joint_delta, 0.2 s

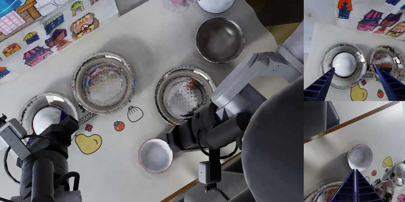R joints -50 -35 100 -107 -22 41 -137, 158 22 82, -2 47 -88, 41 81 42, 5. L joints 4 36 -23 -102 14 34 47, 365 232 107, 66 -17 -73, 5 -96 28, 93. Camera 158 84 1016, 13 -9 -99, -56 -83 0

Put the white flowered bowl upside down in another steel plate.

R474550513497490597498512 L500500500500500500500499
